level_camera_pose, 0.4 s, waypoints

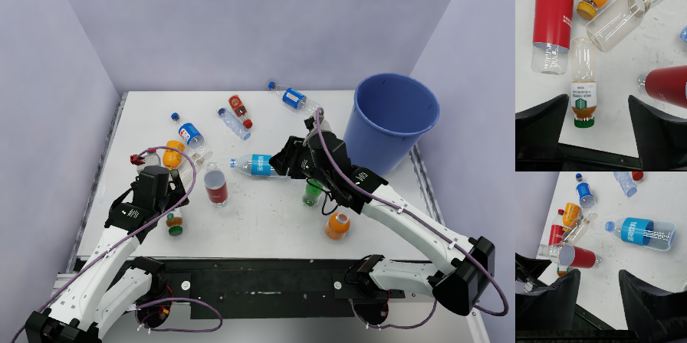R 62 701 449, -53 44 73, 80 53 27, 49. L -256 816 400, -9 68 73, 96 -14 25, 75. Camera 951, 0 86 51, 100 0 0
R515675362447544573580553527049 L436704350491568573596486525075

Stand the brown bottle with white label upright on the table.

R512668361440528575573558536049 L434715341485581557597500526075
